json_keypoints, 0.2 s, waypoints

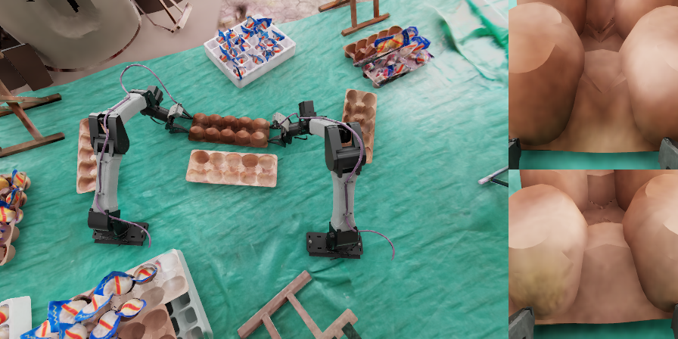R 451 -157 25, 5 88 -48, 99 -9 -6, 70. L 489 227 18, -8 -86 -50, -100 6 6, 70. Camera -67 -127 888, 37 4 -93, 6 -100 -2
{"right": {"points": [445.3, -262.1, 82.3, 406.2, -152.9, 27.9, 495.5, -160.7, 22.2]}, "left": {"points": [498.5, 330.1, 78.2, 444.1, 229.6, 20.1, 533.9, 224.3, 15.1]}}

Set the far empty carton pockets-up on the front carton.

{"right": {"points": [430.1, -242.4, 133.5, 382.1, -133.0, 86.9, 472.4, -129.8, 89.1]}, "left": {"points": [476.6, 298.1, 118.1, 420.5, 194.6, 67.2, 510.3, 186.0, 65.8]}}
